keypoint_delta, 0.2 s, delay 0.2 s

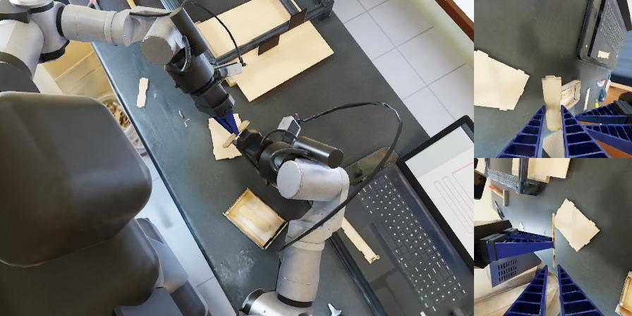R 1 894 305, -45 70 55, 56 70 -44, 16. L -8 918 349, 54 71 -45, 55 -70 -45, 23. Camera 1043, 0 96 29, 100 0 0

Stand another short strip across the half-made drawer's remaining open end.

R499503501502501499497495503 L500498501499502503505495499
